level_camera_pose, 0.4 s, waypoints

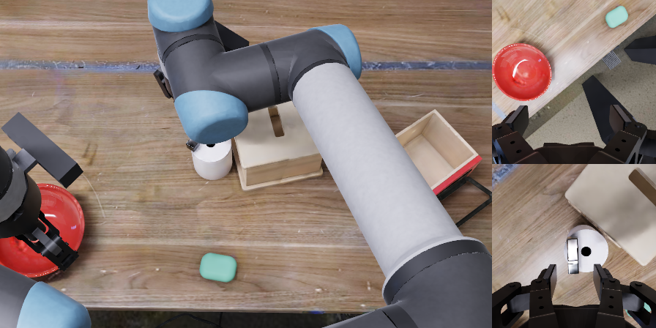R -78 879 463, 0 100 1, 80 0 -59, 40. L -253 737 226, 2 100 2, 76 0 -65, 85. Camera 1046, 0 92 40, 100 0 0
R481720366500600501580500441040 L437684306502600502576500435085

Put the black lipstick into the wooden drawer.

R480735366500600500582500442040
